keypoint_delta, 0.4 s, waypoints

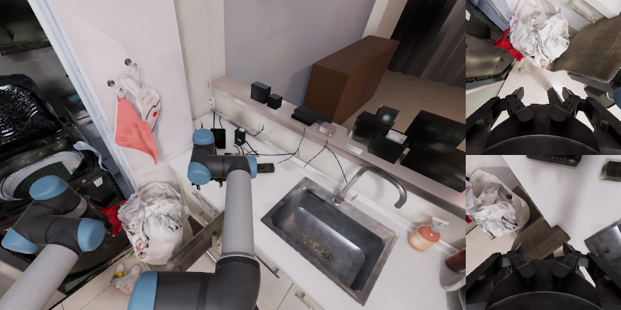R -103 760 595, 0 100 2, 99 -1 16, 85. L -505 764 402, 5 99 10, 97 -2 -25, 85. Camera 989, 0 69 73, 100 0 0

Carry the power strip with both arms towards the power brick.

R539512605515500455480500543 L583517632510495521512496530
